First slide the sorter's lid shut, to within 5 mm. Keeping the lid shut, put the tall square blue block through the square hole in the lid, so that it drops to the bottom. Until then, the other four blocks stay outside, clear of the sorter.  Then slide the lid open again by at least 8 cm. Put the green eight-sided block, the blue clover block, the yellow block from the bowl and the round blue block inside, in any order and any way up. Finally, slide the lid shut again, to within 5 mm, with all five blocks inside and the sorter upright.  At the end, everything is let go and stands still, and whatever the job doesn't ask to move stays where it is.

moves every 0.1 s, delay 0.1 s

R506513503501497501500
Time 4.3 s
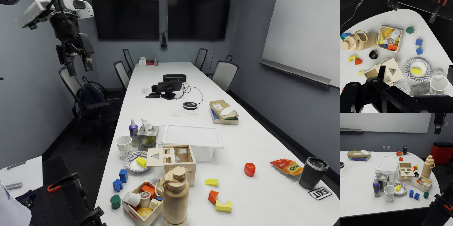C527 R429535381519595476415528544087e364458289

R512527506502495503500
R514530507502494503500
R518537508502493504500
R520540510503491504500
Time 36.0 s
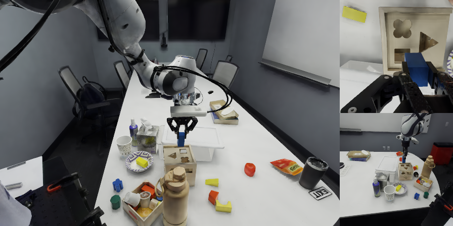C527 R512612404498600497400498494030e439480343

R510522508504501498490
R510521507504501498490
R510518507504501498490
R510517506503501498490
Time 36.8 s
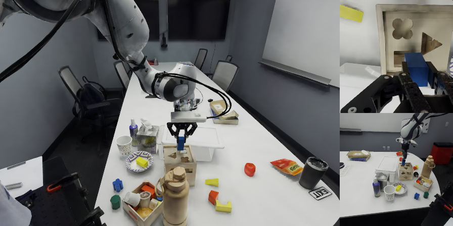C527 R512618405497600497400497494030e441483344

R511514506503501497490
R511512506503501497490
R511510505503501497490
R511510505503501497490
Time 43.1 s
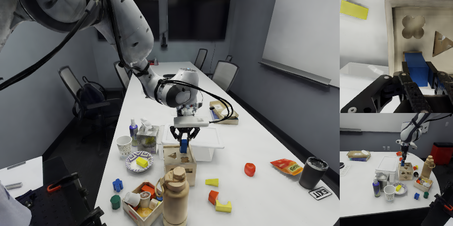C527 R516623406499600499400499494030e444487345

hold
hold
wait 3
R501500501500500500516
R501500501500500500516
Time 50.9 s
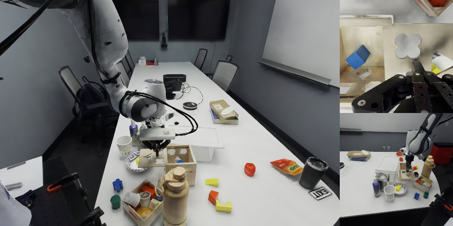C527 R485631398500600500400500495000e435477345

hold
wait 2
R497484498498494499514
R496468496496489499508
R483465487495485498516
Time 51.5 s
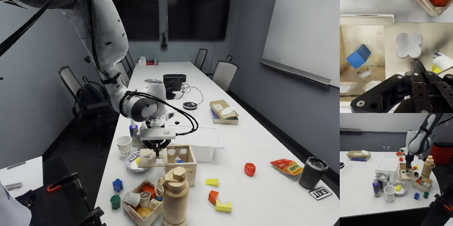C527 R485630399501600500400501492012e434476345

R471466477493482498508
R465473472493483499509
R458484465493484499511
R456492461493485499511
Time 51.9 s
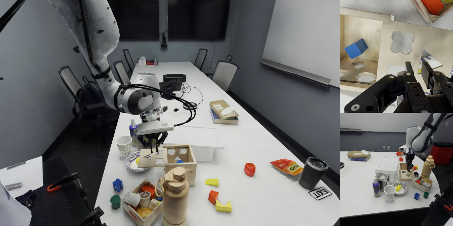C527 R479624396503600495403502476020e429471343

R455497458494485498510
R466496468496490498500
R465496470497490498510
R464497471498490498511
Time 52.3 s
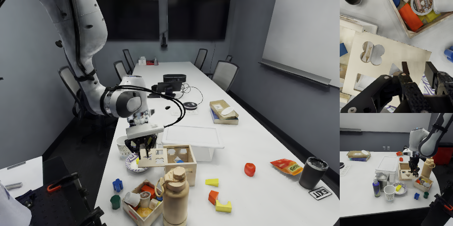C527 R469626387505599489407501463033e424468342

R460498468497489498507
R468497474498492498500
R466497474498492498509
R465497473499491498509
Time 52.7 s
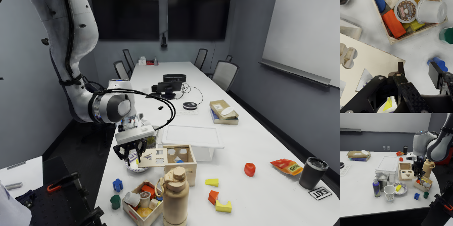C527 R459628380508599486412501453041e421466342

R460498469498490498509
R468497475499493498500
R467499475499492498511
R470501476499492498510
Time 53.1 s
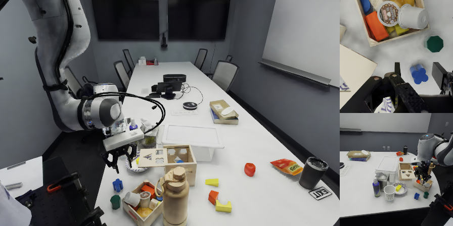C527 R451630373511598484417500445052e418465343

R469503476499492498507
R471504478499493499500
R478502485500496500500
R485505489499496500500
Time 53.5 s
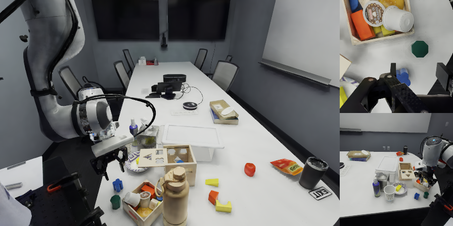C527 R443632366515597483423501436060e415465345

R490508491499495500500
R491511491499495500500
R492512492499496500500
R494512495499496500500
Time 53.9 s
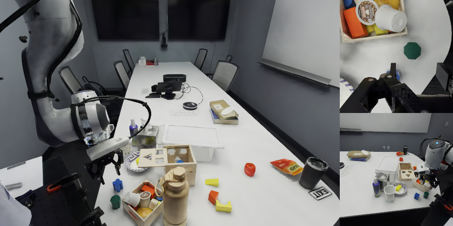C527 R441634364517597482426500432060e414466347

R496511497499496500500
R497511498499496500500
R497511497499496500500
R497508498
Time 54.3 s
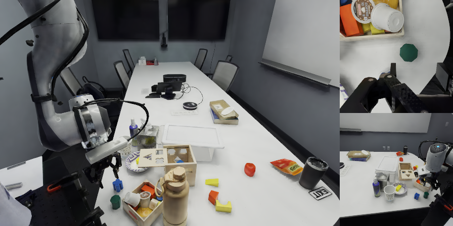C527 R440637362518596481430499428060e414469351

R498505500
R498503501
R499501502
R499500501
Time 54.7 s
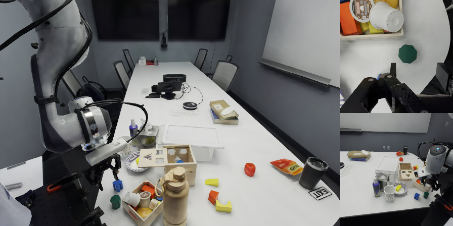C527 R440638362519596481431499427060e414470353

R498500501
hold
hold
hold
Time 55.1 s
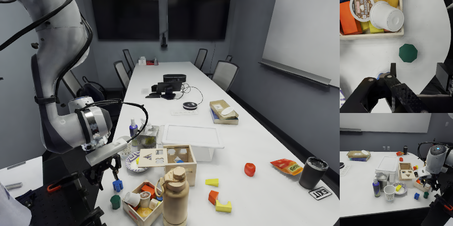C527 R440638362518597481431499428060e414470353

hold
hold
hold
R503515499500493500500
R505526498501487500500
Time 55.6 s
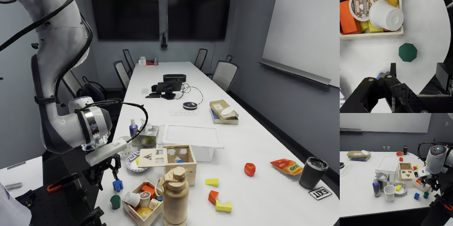C527 R439638362518597482432499427060e414472355

R506528497500488500500
R507526499499492500500e514528525
R507530501499496501500
R505531503
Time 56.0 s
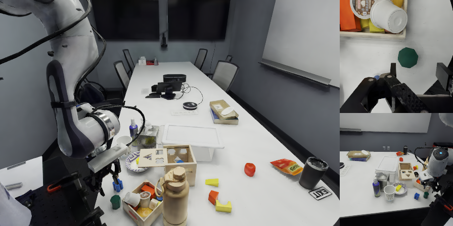C527 R441644360521596483440499420060e417478361

R506531503
R507529502
R508523503
R507519504
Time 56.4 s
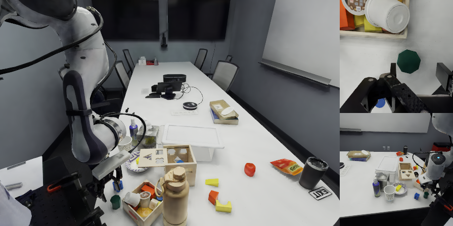C527 R441652358518597483440497420060e423484364

R506515505
R506513506502499497500
R506512506502499497500
R506512505
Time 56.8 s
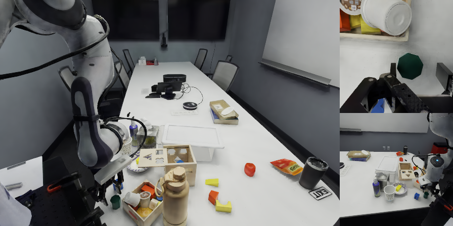C527 R442656358519597483441498419060e426488365

R507512505
R506510505
R505507506
R504504507
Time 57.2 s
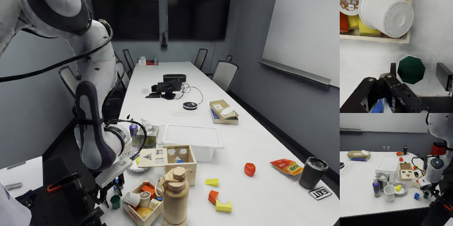C527 R443658357519597484441498419060e429490365

R504502507
R504501507
R504501507
R503500505
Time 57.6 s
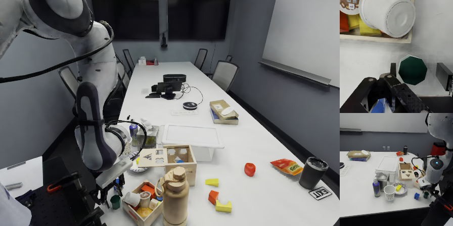C527 R443659358519597484441498419060e429490365

R502500503
R502499501
hold
hold
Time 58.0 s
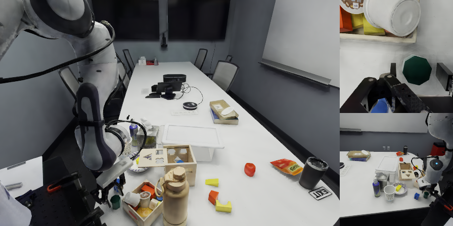C527 R444659359521597485441500419060e430490364

hold
R500498501
R500498501
R500498501
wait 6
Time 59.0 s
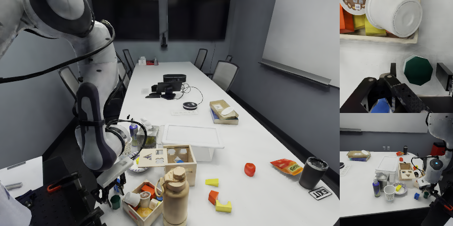C527 R444659359521597485441500419060e430490364

R498500499
R498500499
R499500498
R499500498
R499500498
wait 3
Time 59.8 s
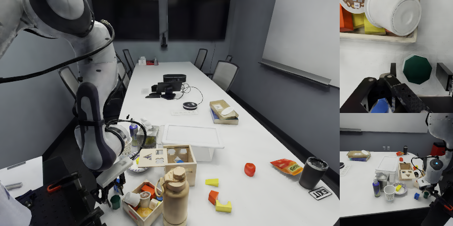C527 R443659359521597485441500419060e430490364

hold
hold
R501500500499501500460
R501500500499501500460
R501500500499501500460
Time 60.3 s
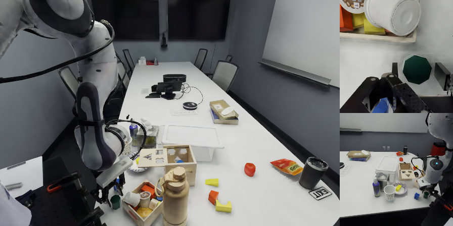C527 R444659359521597485441500419046e430490364

R500500500500500501460
R500500500500500501460
R500500499500501501460
R500500499500501501460
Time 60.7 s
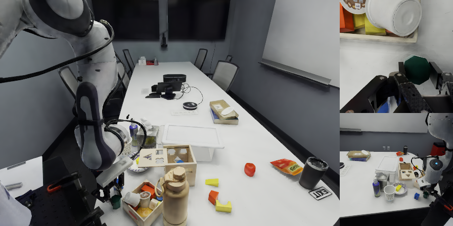C527 R444659359521596484441500419040e430490364

hold
hold
hold
hold
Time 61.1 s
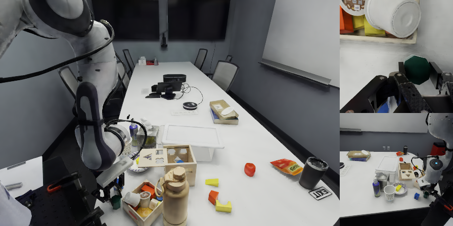C527 R444659359521597484441500420040e429490364

R496483503
R493467506
R492445509502500502490
R491428512505500503490
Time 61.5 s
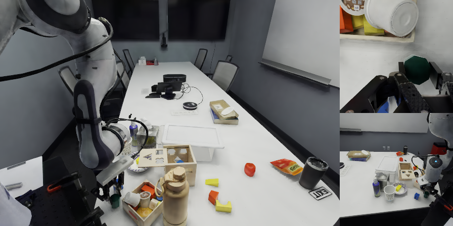C527 R443655359518597483440498420040e427487363

R500421516508500506490e462426437
R509419518510501508490e483422398
R519433515509501510490e504435392
R532441509508501511490e512447393
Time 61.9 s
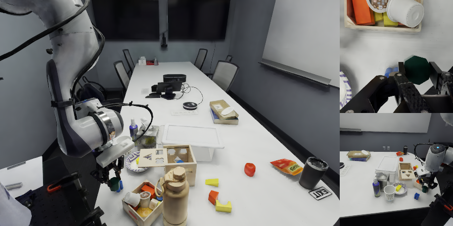C527 R443639367514599490439501421040e417474356

R545445505507501511490e512456400
R543453498504500509490e506465417
R546458499504499509490e504475432
R546465501503498509490e505483447
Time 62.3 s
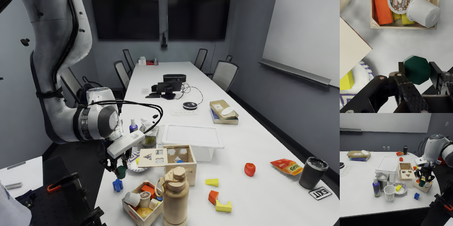C527 R451629373507600498436503423039e422465339

R545473506503498510490e508492461
R531483507502498508490
R527490514502498508490
R524494519502499508490
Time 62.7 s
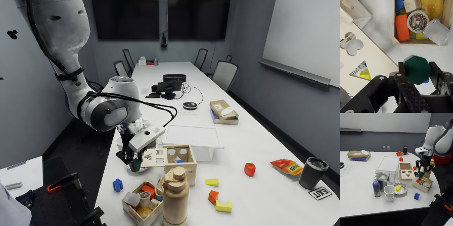C527 R467621373502600504436504423039e423462326

R529496524502499509490
R523499522502499509490
R525501524503499510490
R527501525503500511490
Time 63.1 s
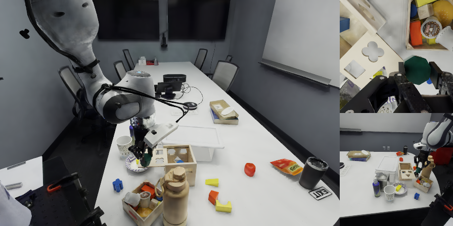C527 R477617376498600506436504423039e426463323

R532500528504500511490
R525501525503500510490
R526501527504500510490
R527500528504500511490
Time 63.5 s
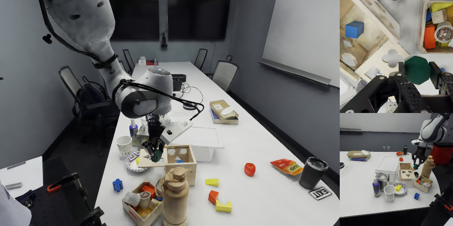C527 R489615381493599510435503424039e433467322

R532498530505500512490
R525500526504500510490
R527500527505500510490
R526501527505500511490
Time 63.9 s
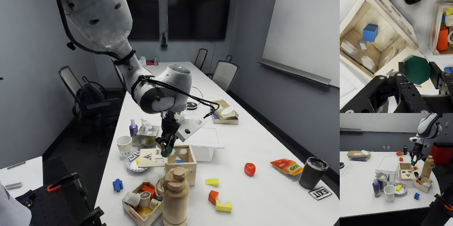C527 R499613385488598514434503425039e439471320

R526499528505500511490
R525499527504500510490
R516501523504499509490
R510506521504499509490
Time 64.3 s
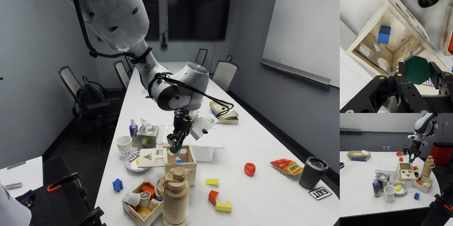C527 R508611389484597518434503425039e444476320

R506510519504499509490
R505511517503500509490
R504511516503500509490
R503510516503500508490
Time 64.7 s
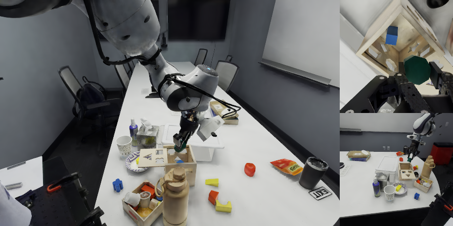C527 R512613391480596520434502425039e448480320

R502509515503500508490
R501508514503499508490
R500508514502499508490
R498507513502499507490
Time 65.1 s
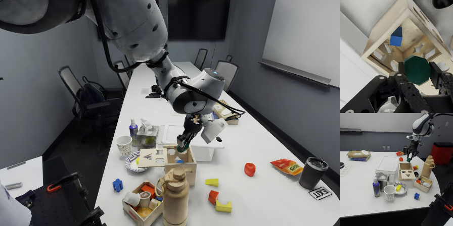C527 R515614392478595522433502425039e451483320

R496505512502499506490
R493504511501499506490
R492503510501499506490
R491502510501499506490
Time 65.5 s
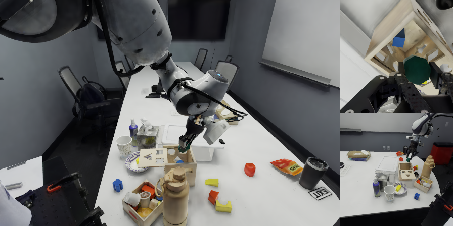C527 R516615393477595523433502426039e453485320

R491502510501499506490
R493503509501500504490
R496503505
R498502502
